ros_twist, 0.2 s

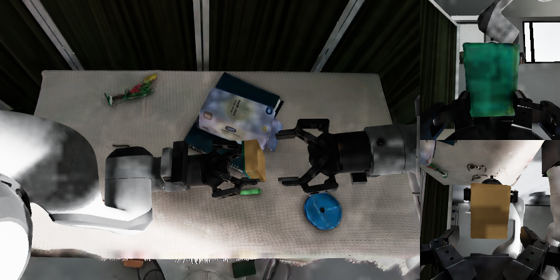R 397 -128 310, -4 94 -34, -100 -5 -3, 85. L 396 -81 249, 5 -94 33, -100 -6 1, 52. Camera 202 7 857, 38 1 -93, 7 -100 1

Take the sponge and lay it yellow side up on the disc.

right_twist: {linear: {x: 0.001, y: 0.002, z: -0.001}, angular: {x: 0.00, y: 0.02, z: 0.03}}
right_gripper: {position: 0.085}
left_twist: {linear: {x: 0.001, y: -0.002, z: -0.003}, angular: {x: 0.00, y: 0.00, z: 0.00}}
left_gripper: {position: 0.012}
